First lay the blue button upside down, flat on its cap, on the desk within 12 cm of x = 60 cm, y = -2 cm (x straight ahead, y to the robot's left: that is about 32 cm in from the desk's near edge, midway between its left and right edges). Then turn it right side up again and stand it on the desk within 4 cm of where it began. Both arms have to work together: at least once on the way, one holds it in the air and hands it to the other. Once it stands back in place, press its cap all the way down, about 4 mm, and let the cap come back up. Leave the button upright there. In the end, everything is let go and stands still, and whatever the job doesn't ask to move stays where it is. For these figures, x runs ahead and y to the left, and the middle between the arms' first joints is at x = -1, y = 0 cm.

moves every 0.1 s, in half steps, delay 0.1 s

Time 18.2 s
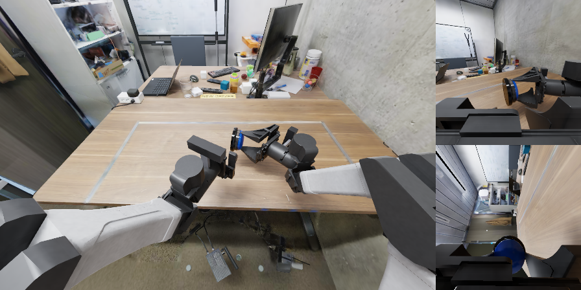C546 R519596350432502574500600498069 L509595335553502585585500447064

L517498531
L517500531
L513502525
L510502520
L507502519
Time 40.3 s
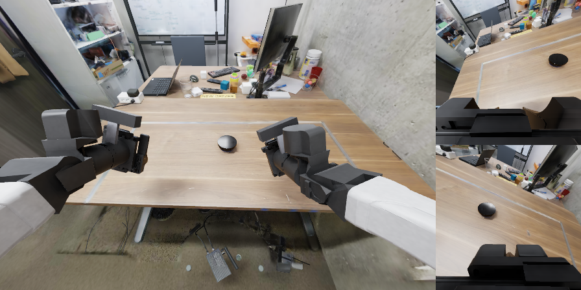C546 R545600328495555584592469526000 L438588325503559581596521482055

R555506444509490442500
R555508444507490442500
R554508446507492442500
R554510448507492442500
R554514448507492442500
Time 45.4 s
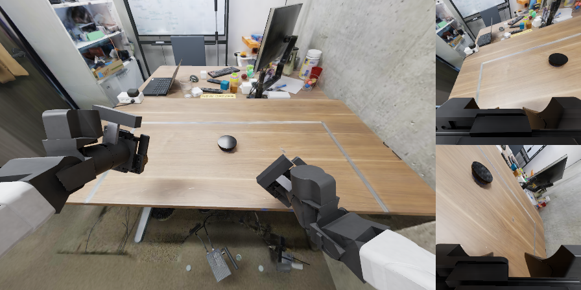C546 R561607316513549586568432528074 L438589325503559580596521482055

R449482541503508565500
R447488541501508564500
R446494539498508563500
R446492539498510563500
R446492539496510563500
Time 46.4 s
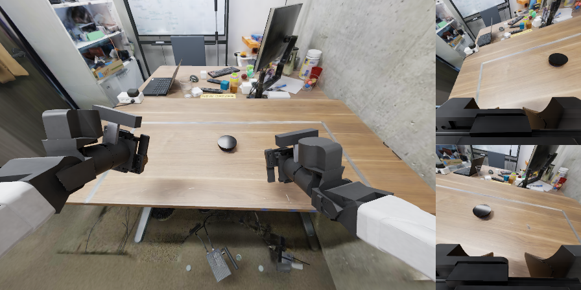C546 R549604327493551586599492513074 L438589325503559580596521482055

R448494539490512563500
R449492541490512563500
R449488541490512563500
R449488541490512563500
R449488541489512561500
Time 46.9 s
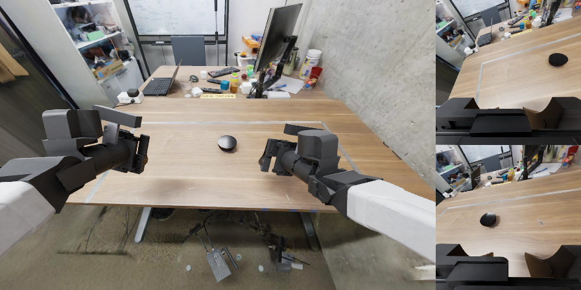C546 R543606332483553583597526503074 L438589325503559580596521482055

R450490538487512561500
R452492538487512561500
R453492540486512562500
R453494540485510560500
R453494540485510560500
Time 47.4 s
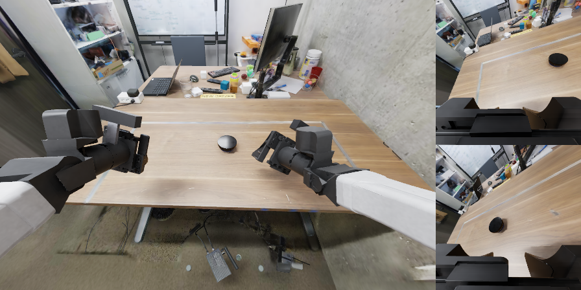C546 R537606337473551582583556492074 L438589325503559580596521482055

R453496540483512560500
R453500542483512560500
R452504544481512561500
R452510546481512561500
R451518550479512560500
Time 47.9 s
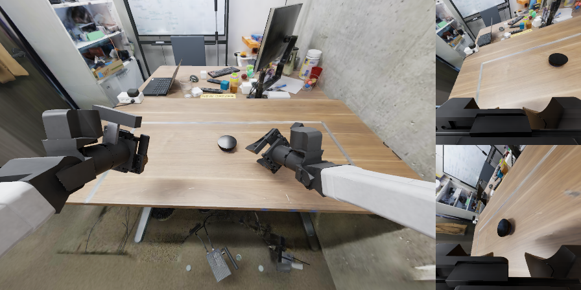C546 R530608344464547580559578481074 L438589325503559580596521482055

R450524555478514558500
R461516541483510544500
R465516538487508535500
R467512538491506529500
R465516540493504527500
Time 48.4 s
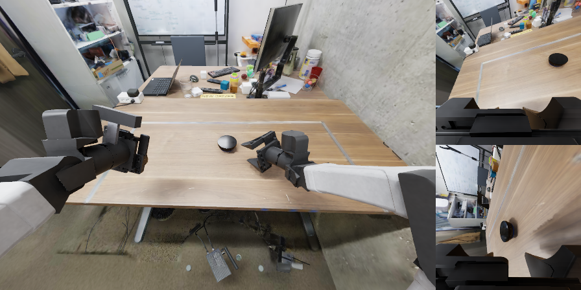C546 R525613351459544580535588469074 L438589325503559580596521482055

R465520532490502523500
R466520526491500519500
R468510521494498516500
R470506520497498513500
R470508520497498511500
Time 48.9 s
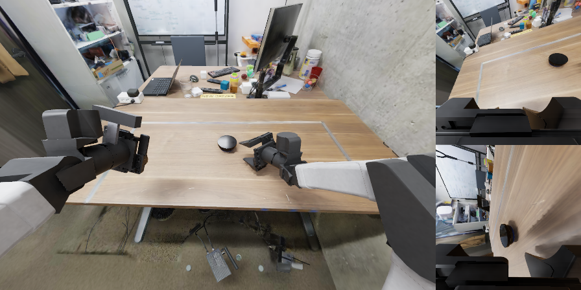C546 R523617355458543580525590465074 L438589325503559580596521482055

R470514520496498509500
R470516520496498509500
R472514518496498509500
R476510517498498507500
R479506514498498507500
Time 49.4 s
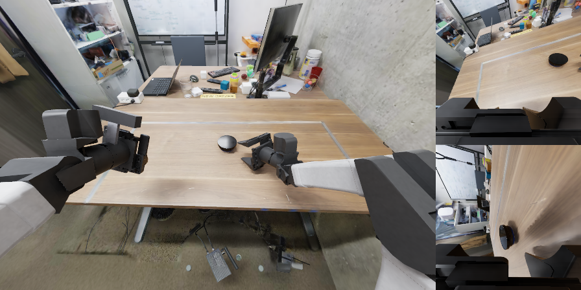C546 R522618357457543580523590463074 L438589325503559580596521482055

R478504512500498506500
R478504512500498506500
R480506511497498505500
R480508510497498505500
R480508510497496505500
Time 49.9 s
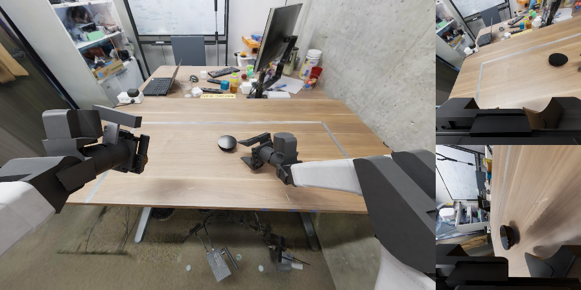C546 R522618357457542580522591464074 L438589325503559580596521482055

R480508510497496505500
R480508510497496505500
R480508510497496505500
R480508510497496505500
R483508505
R488504501
R494502500
hold
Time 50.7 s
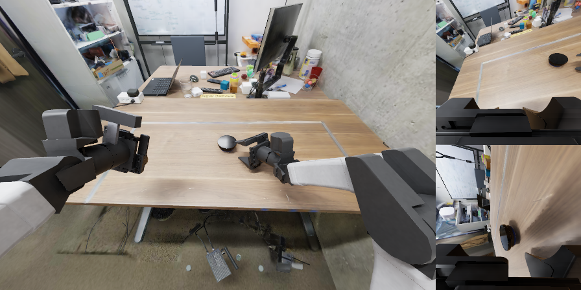C546 R519619358455542579521591464074 L438589325503559580596521481055

hold
hold
R493506506
R489512511
R485516514
R486518516
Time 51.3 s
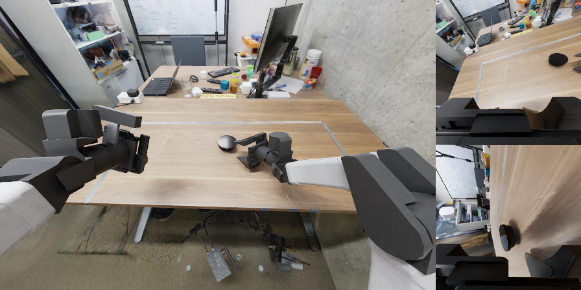C546 R518620359454542578520591463074 L438589325503559580596521481055

R489516520
R489514522
R491512521499504498500
R491516519499506496500
R490522517497506497500
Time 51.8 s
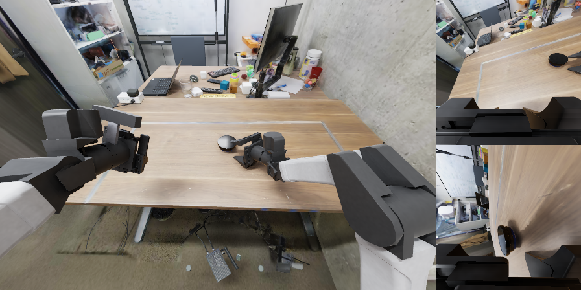C546 R514622362453542578520591463074 L438589325503559580596521481055

R490526517495506497500
R493526519495506495500
R494526518495504495500
R493526519497504495500
R494526516497504495500
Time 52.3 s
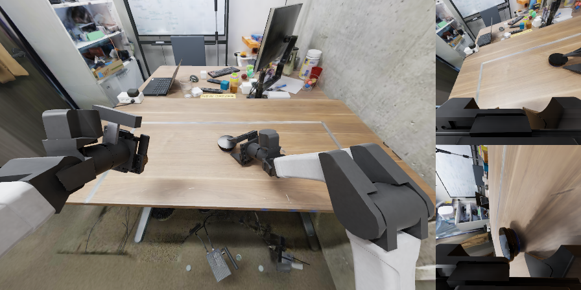C546 R511623366453542578520591463073 L438589325503559580596521481055

R495526512497504495500
R497526511497504495500
R497526513495504495500
R497526511495504495500
R498524509497504495500
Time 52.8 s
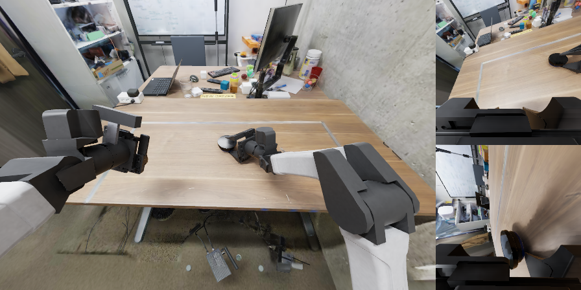C546 R509623370452541578519591463073 L438589325503559580596521481055

R501522504497504495500
R502522501497504495500
R504522501497504495500
R504522501497504495500
R504522499497504495500
R504522501497504495500
R504522501497504495500
R504522499497504495500
R504522499497504495500
R504522499497504495500
R504522501497504495500
R504522499497504495500
R504522501498504494500
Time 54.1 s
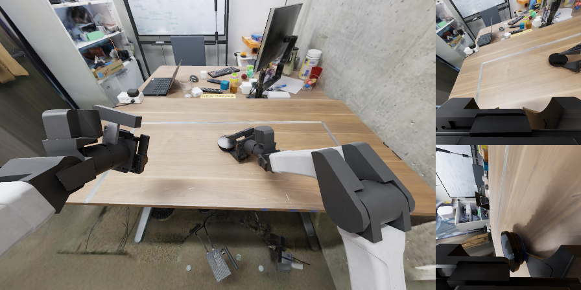C546 R509623371453542578520591463073 L438589325503559580596521481055

R504522501498504494500
R504518501499504496460
R503516503499504496460
R504510507499504496460
R505498511501504498463
R506492513503504497470
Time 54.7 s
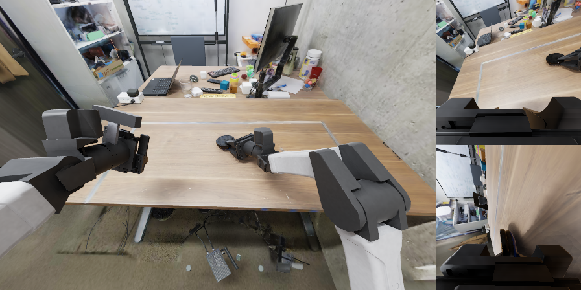C546 R509625370453543577520590461030 L438589325503559580596521481055

R506490515505504497471
R506492513503504497471
R506490513505504497490
R505490511505504497490
R505492511505504497490
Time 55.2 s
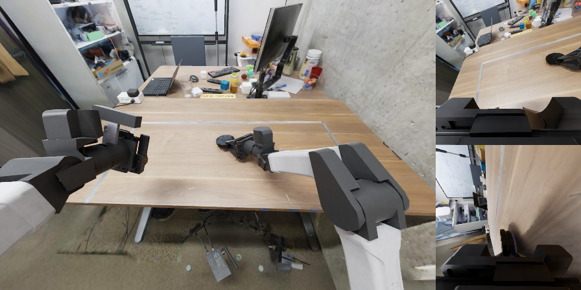C546 R509625371453544577520590461030 L438589325503559580596521481055

R505492511505504497490
R507490511505504497490
R505492511505504497490
R505492511505504497490
R505492511505504497490
R507492511505504497490
R505492509503504497490
R504492507
R504490507
R504492507
R504492507
R504492507
R504492507
R503492505
R503492505
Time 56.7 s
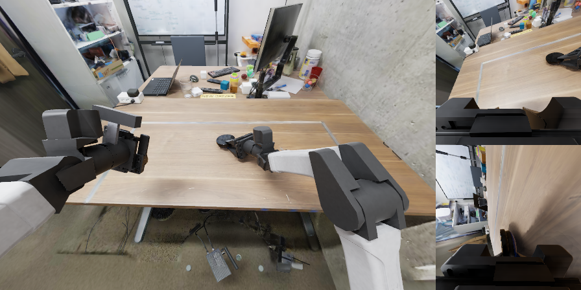C546 R509625372455544578520590461030 L438589325503559580596521481055

R503494503
R501494504
R501494502
R501494502
R501494502
R501494502
R501494502
R501494502
R501494502
R501496502
R501496502
R500496500
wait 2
R502480499505498495490
R502464499508494490490
R505432495515490477490
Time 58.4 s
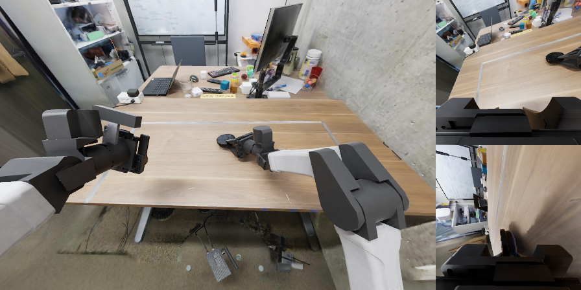C546 R509624372456544578521590461030 L438589325503559580596521481055

R508402492521484470490
R515382486528482459490
R519362487536480457490
R525360485540480456490
R528370482539480454490
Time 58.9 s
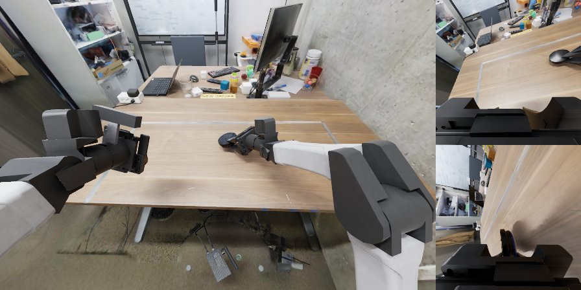C546 R512617368458552575545583467030 L438589325503559580596521481055

R533394475535482451490
R537414469532482450490
R540428462530484449490
R542440456527484447490
R548460446523486446490
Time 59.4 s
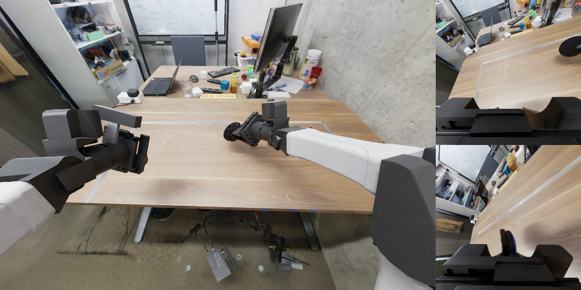C546 R518603364464550579570570487030 L438589325503559580596521481055

R550478441518488445490
R553492436516488444490
R556494437516488444490
R555494435515488442490
R558492437514488443490
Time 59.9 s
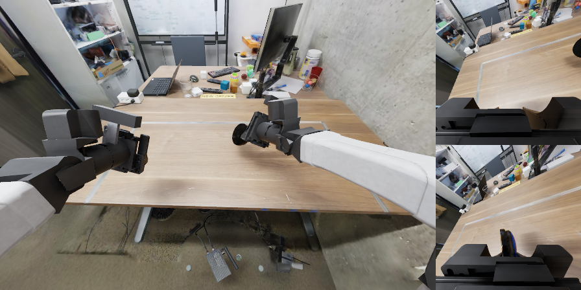C546 R525600356472551581588547500030 L438589325503559580596521481055

R557492435514488443490
R557496435514488443490
R559500434512488443490
R557502435512488443490
R558502437510490444490
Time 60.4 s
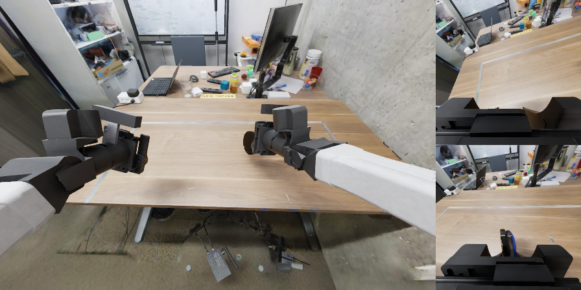C546 R534600345484553583599511512030 L438589325503559580596521481055

R558502437509490442490
R558504439509488442490
R558506439509488442490
R558508439507490442490
R558510437505490441490
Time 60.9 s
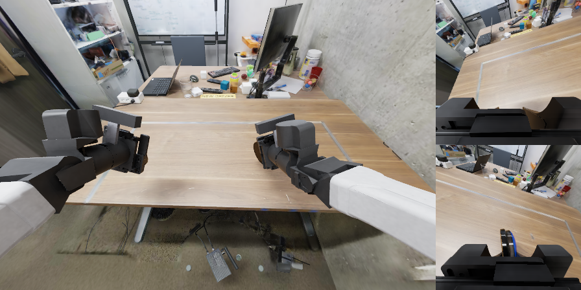C546 R542601334494553585595477521030 L438589325503559580596521481055

R558512437505490441490
R558512437505490441490
R558514437503490441490
R556516437500490440490
R556518439500490440490
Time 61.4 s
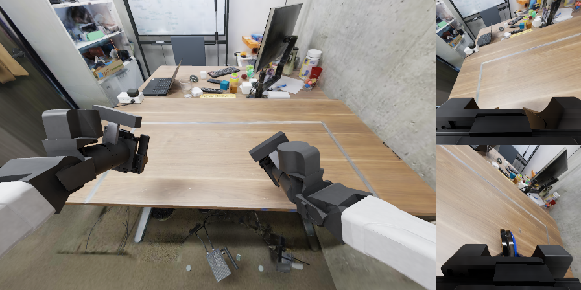C546 R550603324505551586580446527030 L438589325503559580596521481055

R557520441502490439490
R557524443500490440490
R557528443500492438490
R556532446498492438490
R556536446498490438490
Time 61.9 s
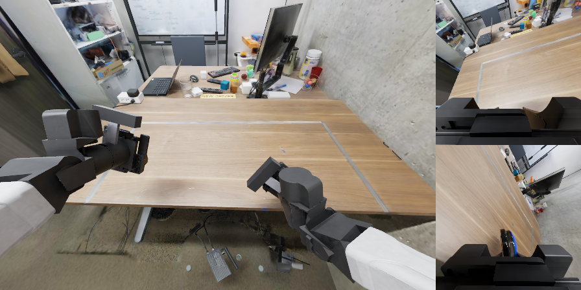C546 R557607316514545588555422531030 L438589325503559580596521481055

R555544452496490439490
R553550457496490437490
R541542466491494451490
R535554470486494454490
R529546478490494463490
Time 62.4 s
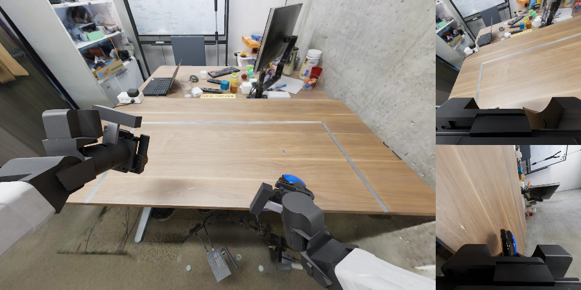C546 R563613312520536591527409531030 L438589325503559580596521481055

R527546478489494468490
R529548476486496471490
R526540481489498476490
R524534483491500482490
R525532479490502486490
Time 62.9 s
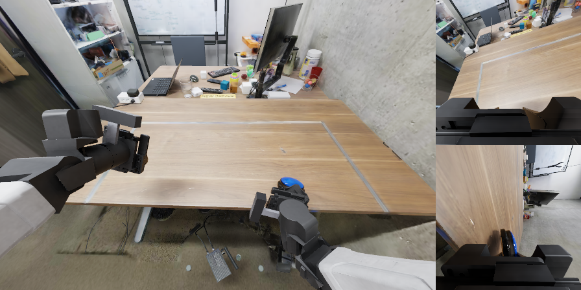C546 R564618313520534592513406532030 L438589325503559580596521481055

R524528475489502489490
R524528475489502490490
R524528475489502490490
R524524475490502492490
R522520473492504494490
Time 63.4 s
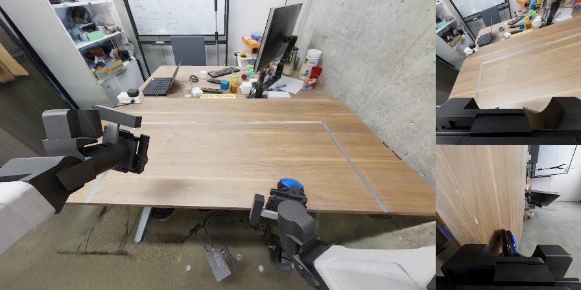C546 R564620313521535591509406534030 L438589325503559580596521481055

R522520473492504494490
R522520473492504494490
R524520473492504494490
R524520473492504494490
R522520473492504494490
R522520473492504494490
R522520473492504494490
R524520475492504494490
R524520475492504494490
R520520476490502494490
R519520478491502496490
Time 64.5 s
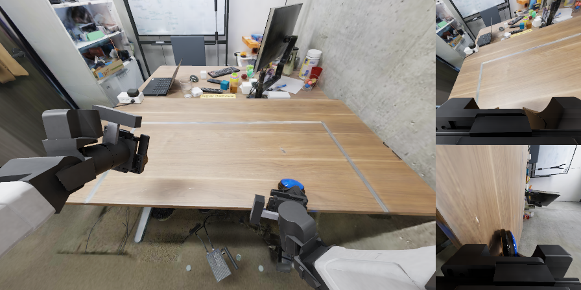C546 R564620313521535591509406533030 L438589325503559580596521481055

R519520478493502496490
R519520478493502496490
R519520478491502496490
R517520479491502496490
R518520481491502496490
R518520481491502496490
R517520479491502496490
R517520479491502496490
R517520479491502496490
R518518481491502496490
R518520481491502496490
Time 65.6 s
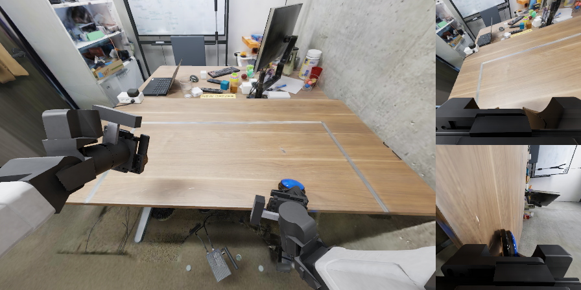C546 R565620312522534591508406533030 L438589325503559580596521481055

R516518481493502496490
R516518481493502496490
R516520481493502496490
R514510482494502500531
R512500484496502501531
R512498482495502503529
R503486489500502508508
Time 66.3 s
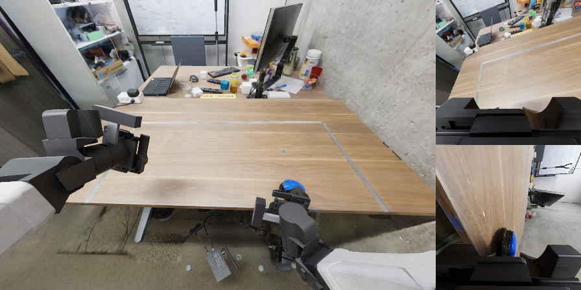C546 R566622311523538590506408538057 L438589325503559580596521481055

R498484484501502510500
R492486479499500513500
R490480470499502513500
R481476462498500515500
R482470455488502518500
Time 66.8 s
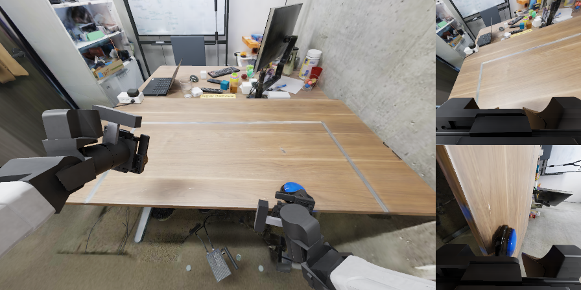C546 R566621305523545586507411545060 L438589325503559580596521482055

R482464455481504522500
R479432485480504526500
R474402517482504534500
R476398548479502537500
R481406561472500536500
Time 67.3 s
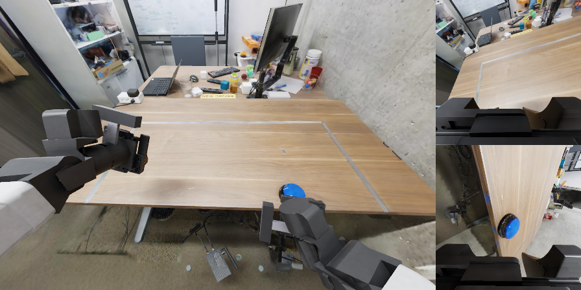C546 R567616296525565572508425566060 L438589325503559580596521482055

R484442573467498532500
R486472578464494528500
R487504574467490523500
R487518566474490519500
R485520554481490515500
